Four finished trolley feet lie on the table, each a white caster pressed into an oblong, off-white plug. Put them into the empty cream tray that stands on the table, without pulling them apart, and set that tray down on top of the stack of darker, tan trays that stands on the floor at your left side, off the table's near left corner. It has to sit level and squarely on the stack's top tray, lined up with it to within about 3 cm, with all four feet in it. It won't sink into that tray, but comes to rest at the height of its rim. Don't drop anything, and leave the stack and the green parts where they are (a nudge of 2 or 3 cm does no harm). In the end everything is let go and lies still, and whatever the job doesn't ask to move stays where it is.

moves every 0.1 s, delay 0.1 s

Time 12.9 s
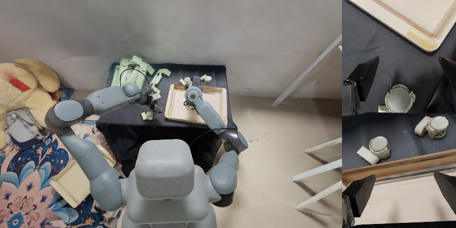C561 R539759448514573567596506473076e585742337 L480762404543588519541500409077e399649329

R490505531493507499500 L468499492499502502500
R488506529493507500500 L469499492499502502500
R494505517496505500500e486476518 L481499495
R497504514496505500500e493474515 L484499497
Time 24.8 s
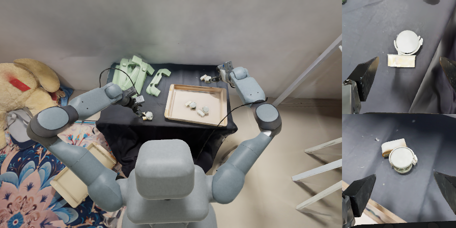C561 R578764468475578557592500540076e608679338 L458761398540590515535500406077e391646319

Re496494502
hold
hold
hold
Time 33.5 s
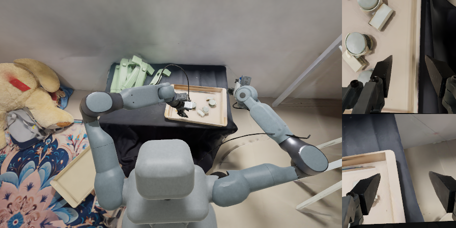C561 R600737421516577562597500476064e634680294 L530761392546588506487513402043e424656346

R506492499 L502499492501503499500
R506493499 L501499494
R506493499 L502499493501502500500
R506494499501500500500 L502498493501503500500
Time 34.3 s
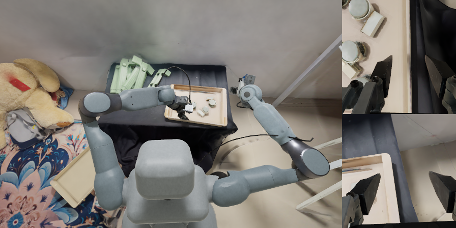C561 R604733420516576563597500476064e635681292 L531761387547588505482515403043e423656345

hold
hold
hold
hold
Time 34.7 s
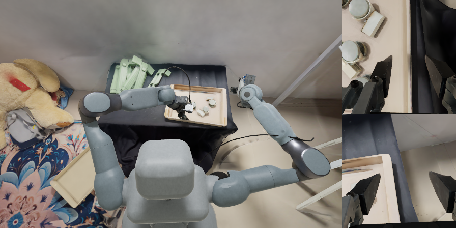C561 R604733420515576563597500476064e635680292 L531761388547588505482515403043e423656345

hold
hold
hold
L505509500
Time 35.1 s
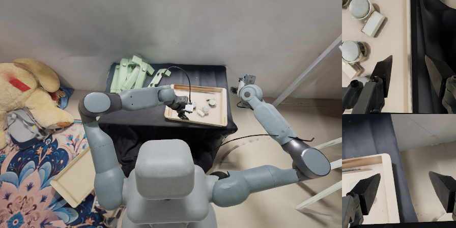C561 R604733420516576563597500476064e635680292 L531761388547588505482515403043e423656345

L510518500
L512525499
L512527500
L512529501e509526513
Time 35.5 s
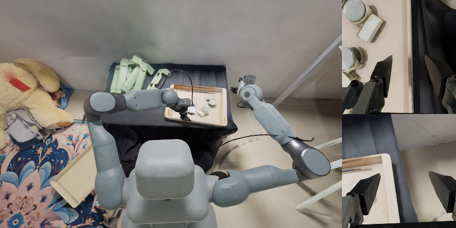C561 R604733420516576563597500476064e635680292 L537768388548588505482515403043e427661349

L511529501e507529512
L512523500
L511520501
L509518502
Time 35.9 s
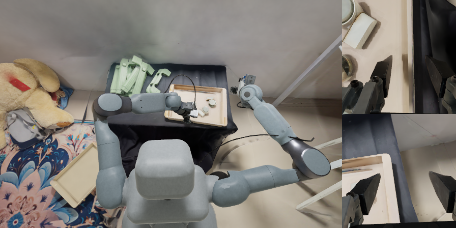C561 R604733420516576563597500476064e635680292 L541778388548588505482515403043e431670353

L507517501
L502511501500499501460e501513504
L498506501500499501460e497509502
L500501500500499499471
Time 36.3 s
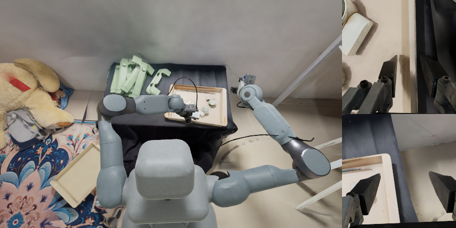C561 R604733420516576563597500476064e635680292 L543782388547588505482515403020e433673354

L499501501500499500490
hold
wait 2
L499493501
L500485501
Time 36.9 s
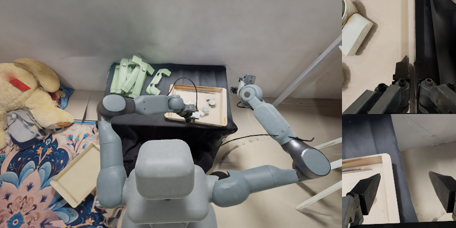C561 R604733420516576563597500476064e635680292 L543782388547588505483515403005e432674354

L501475500
L504468501
L504465501
L504466500
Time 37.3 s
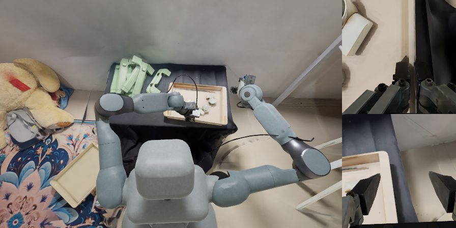C561 R604733420515576563597500476064e635680292 L542773387546589505483514402005e431669353

L504471501e494489495
L504477501
L503486502
L503491502
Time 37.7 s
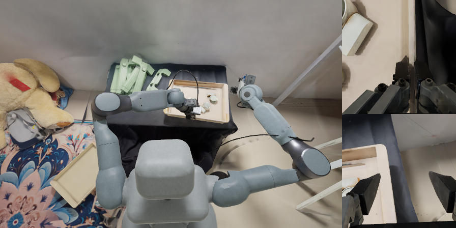C561 R604733420515576563597500476064e635680292 L543766387546589505483514402005e430666351

L502494502
L502494502
L503494502
L503494502
L502496501
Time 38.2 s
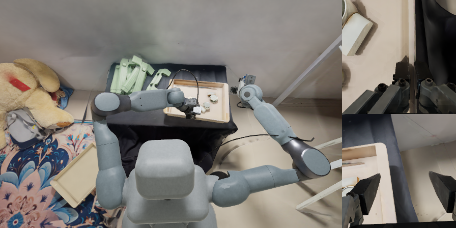C561 R604733420515576563597500476064e635680292 L543766387546589505483514402005e430665351

L501497501
hold
hold
hold
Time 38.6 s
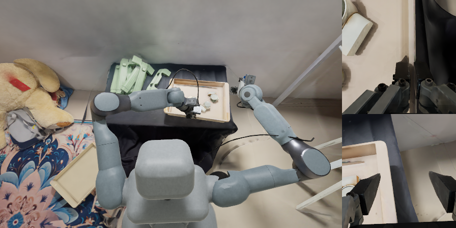C561 R604733420515576563597500476064e635680292 L543765387547588505483515402005e429665351

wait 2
L491495497
L482489493500499500496
L473486490500498500496
L470487487
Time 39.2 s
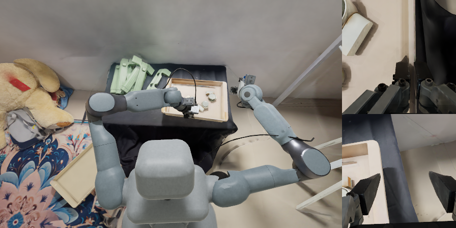C561 R604733420515576563597500476064e635680292 L538762386547588506485515402005e424662349

L470488487499498500496e475480482
L468492487499497500496e477479481
L464497488500497501496
L464499488500496501496
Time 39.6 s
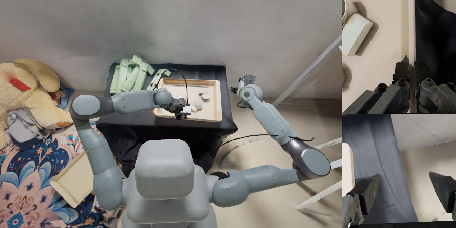C561 R604733420515576563597500476064e635680292 L526756382548587508488515402005e413656341

L465501487499496501496
L464502488499496501496e478486478
L464504489499496501496e480484477
L463503489500496501496
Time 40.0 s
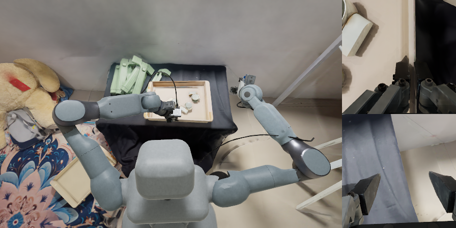C561 R604733420515576563597500476064e635680292 L512755378547587510494515401005e401653333

L463504488500496501496
L464504488499496501496
L465504488499496501496e479494475
L463504489499496501496e480493472
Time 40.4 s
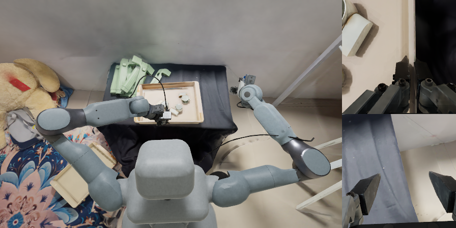C561 R604733420515576563597500476064e635680292 L498755374546588513500515401005e391651323

L464503489499496501496
L464503489499496501496
L465503487499496501496
L465503487499496501496
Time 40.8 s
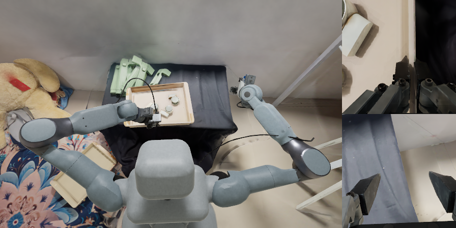C561 R604733420515576563597500476064e635680292 L484755370545588516505515401005e381651311

L465503487499496500496
L465503487499496500496e481505465
L466504487499496501496e484504466
L466503487499496501496
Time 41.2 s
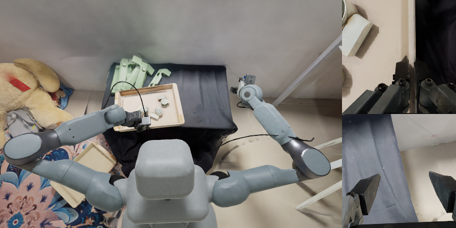C561 R604733420515576563597500476064e635680292 L470755366544588518510515402005e372655297

L465503486499495500496
L467502486499496500496
L468502486499495500496e486521460
L467502487499494500496e487524458
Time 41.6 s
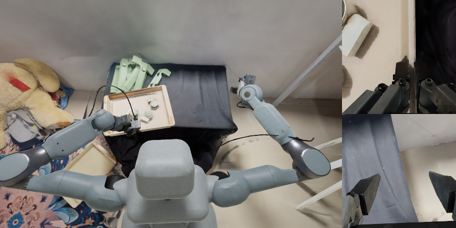C561 R604733420515576563597500476064e635680292 L456755361543588521516515403005e365664281

L467502486499494500496
L469501486499494499496
L469501486500494499496e524440466
L470501489497494502496e546394486
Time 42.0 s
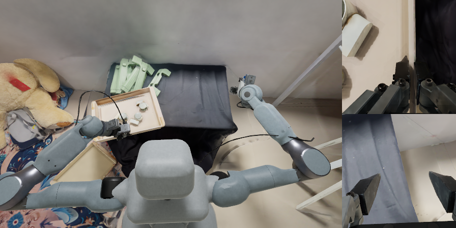C561 R604733420515576563597500476064e635680292 L443755356542587524524515404005e362671265

L473505491495495505496
L489507494497498502496
L499504497
L499503497
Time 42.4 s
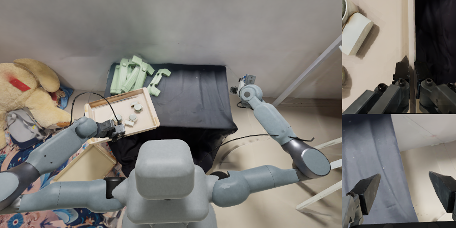C561 R604733420515576563597500476064e635680292 L436755354538589524527514405005e372648262

L499503497
L499503497
L499502498
hold
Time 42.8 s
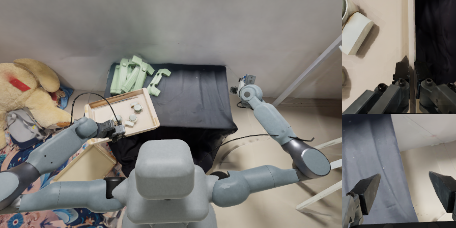C561 R604733420515576563597500476064e635680292 L436756354538589524527513405005e372648263

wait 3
L501500504500503500496
L503500509500506500496
L506498516502508499496
L506498517502509499496
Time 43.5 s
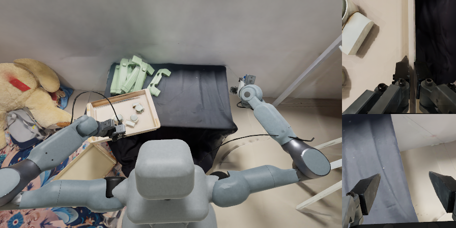C561 R604733420515576563597500476064e635680292 L437756355540589521522513403005e371649266

L504498512501506499496
L503498510501505500496e491516509
L503498510501505500496e490518508
L505497511502504499496
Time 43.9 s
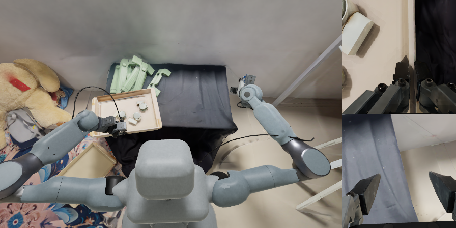C561 R604733420515576563597500476064e635680292 L438756359542589517513513402005e369653272

L503498510502504499496
L503498506501503499496
L502498506501503500496
L503498508501504500496e496509508
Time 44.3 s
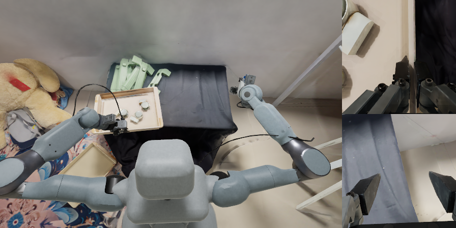C561 R604733420515576563597500476064e635680292 L440756362544588517509514401005e368655275

L502498507501503500496e496509507
L501497505
L501498502
L501498502
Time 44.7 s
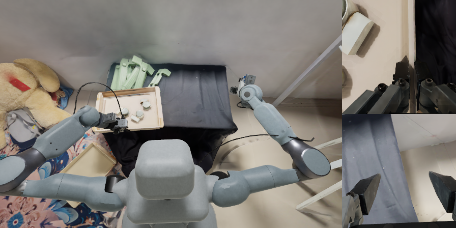C561 R604733420515576563597500476064e635680292 L440756363544588515506514401005e367656277

L501498502
L501497502
L500498502
hold
hold
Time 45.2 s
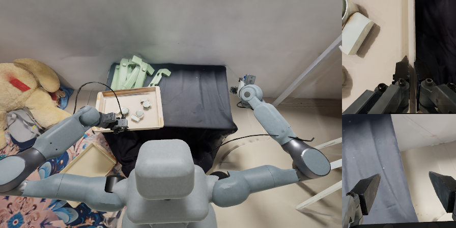C561 R604733420515576563597500476064e635680292 L440756364544588516505515401005e366658277

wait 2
Le494513499
Le488527497
Le487533497
Le488536498
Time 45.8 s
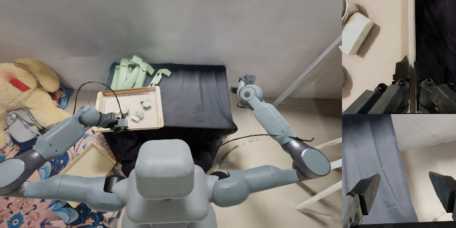C561 R604733420515576563597500476064e635680292 L440756364544588516505515401005e364663276

Le488540498
Le488544497
Le489547497
L498499500e491549497
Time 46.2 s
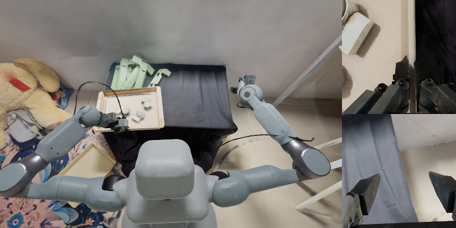C561 R604733420515576563597500476064e635680292 L441756364545588515504515401005e361674276

L496499500e493548497
L494500500e495545497
L492500500e496546498
L490500500e496549496
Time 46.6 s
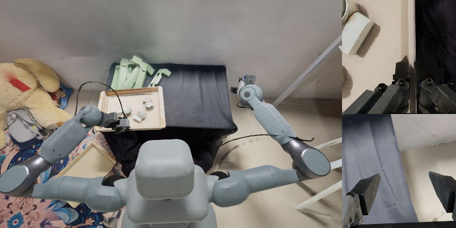C561 R604733420515576563597500476064e635680292 L443756364546588515502515401005e359683277

L487499501500497501496e497552495
L485499501500496501496e498557495
L483499501500495501496e499563494
L481499501500495501496e500573494
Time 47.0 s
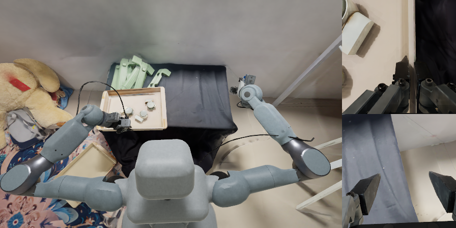C561 R604733420515576563597500476064e635680292 L445756363547587513500515401005e359687279

L479499501500494502496e502584494
L477499501500494502496e505595496
L484499501500496501496e507591500
L488500500500497501496e507586502
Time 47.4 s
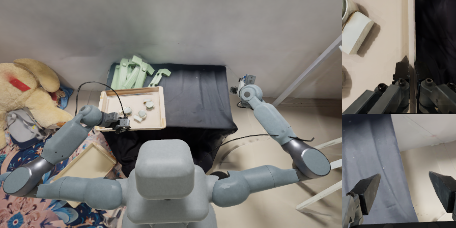C561 R604733420515576563597500476064e635680292 L443756364546588515502515401005e358691278

L489500500e508582503
L491500500e508578504
L492500500e508575505
L493500500e508572505
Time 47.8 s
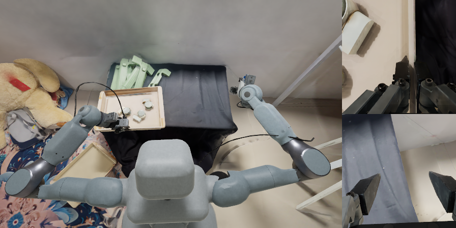C561 R604733420515576563597500476064e635680292 L442756364545588515503515401005e358695277

L493500500e508570505
L494500500e508567505
L495500500e508564505
L495500500e508561504
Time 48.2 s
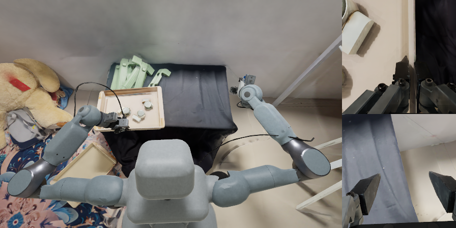C561 R604733420515576563597500476064e635680292 L442756364545588515503515401005e358698278

L494500500e507557503
L494500500e507554501
L493500500500497499496e507549500
L492500500500496499496e506544498
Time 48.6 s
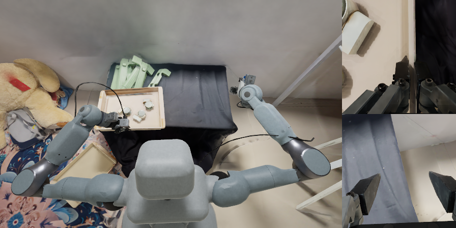C561 R604733420515576563597500476064e635680292 L442756364544588514501515401005e359702279

L492501500499496499496e505539496
L491501499499496499496e505533495
L492501499499496499496e504526494
L493500500500496499496
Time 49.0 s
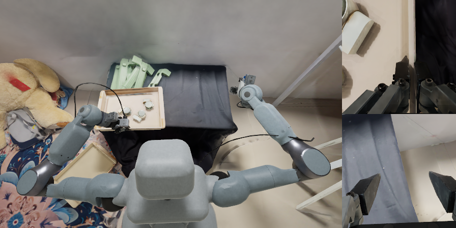C561 R604733420515576563597500476064e635680292 L442756364544589514502515401005e359708280

L494500500
L495501499e502512497
L497501499e502513499
L498500499
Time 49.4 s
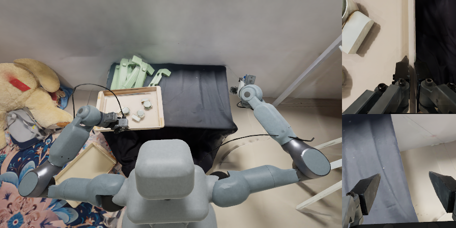C561 R604733420515576563597500476064e635680292 L441756364544588516504515401005e360710279

L496500499
L496500499
L497500500
L498499500
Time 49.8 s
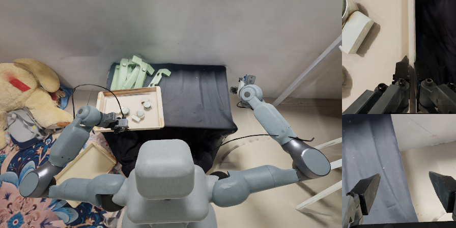C561 R604733420515576563597500476064e635680292 L441756364544588515505515401005e360711278

hold
hold
hold
hold
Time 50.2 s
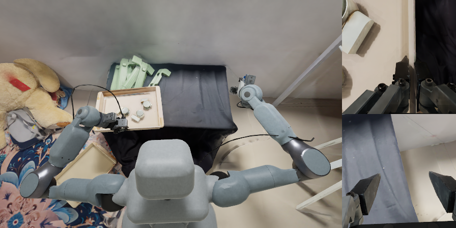C561 R604733420515576563597500476064e635680292 L440756364545588516505515401005e360712278

hold
L490500496500498500496
L479500491500496500496
L470500488500493501496
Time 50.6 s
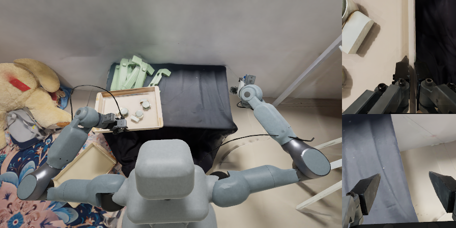C561 R604733420515576563597500476064e635680292 L438756363545588517507515401005e360705274

L467502485499493501496
L464504483498493502496e514422465
L465506482498492501496
L467503484500492500496
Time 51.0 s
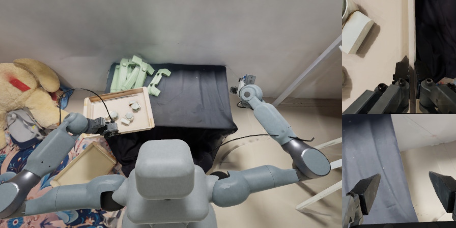C561 R604733420515576563597500476064e635680292 L426755357543588521517515403005e362673258

L467502483500492500496
L468502482499491500496
L469502482499491500496
L469501480500492500496
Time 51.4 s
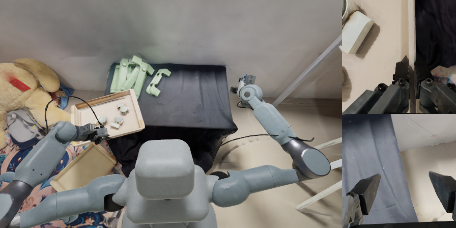C561 R604733420515576563597500476064e635680292 L411756349540588526529515405005e370658245

L470501480500491500496
L470502479499490500496
L471502478499491499496
L472501477500491499496
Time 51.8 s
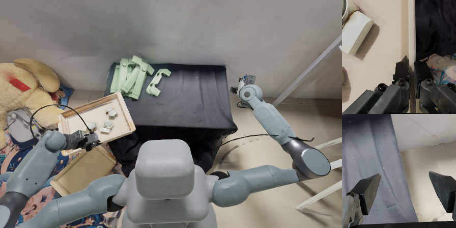C561 R604733420515576563597500476064e635680292 L400756341537588530539515409005e378651236

L471501477500491500496
L472502476500490500496
L473503476500490500496
L474505475500490500496e516497480
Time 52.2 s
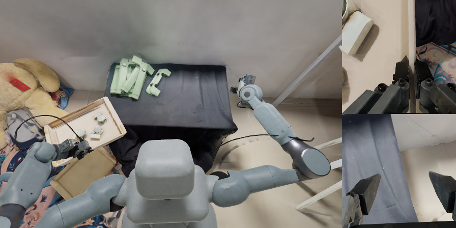C561 R604733420515576563597500476064e635680292 L391757332533588534548515414005e384647229

L475506474500490499496e516498481
L475507473500490499496
L475509473500489500496
L478511472500489500496
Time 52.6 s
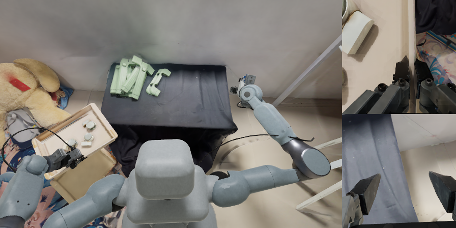C561 R604733420515576563597500476064e635680292 L381759322529588538559515421005e391646222

L480512471500489500496
L481515472500489500496
L482517472500489500496
L485522475500490500496
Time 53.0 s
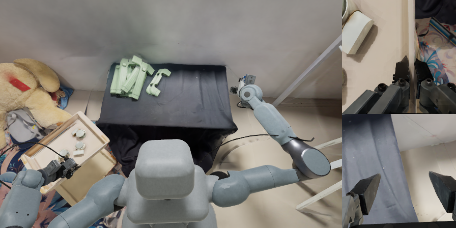C561 R604733420515576563597500476064e635680292 L373766310522588542571515431005e396645218

L486525477500490500496
L490529482500494499496
L493532486500497499496
L496534492
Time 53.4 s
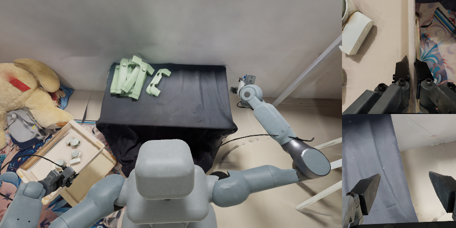C561 R604733420515576563597500476064e635680292 L369776304518588544576515437005e395647217

L497535494
L499535497
L499535497
L499535497
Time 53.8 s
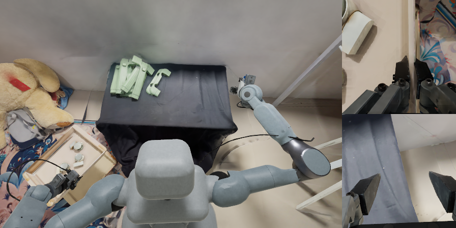C561 R604733420515576563597500476064e635680292 L368790303518588544577516438005e387654220

L499535496
L499535496
L499536496
L499536496
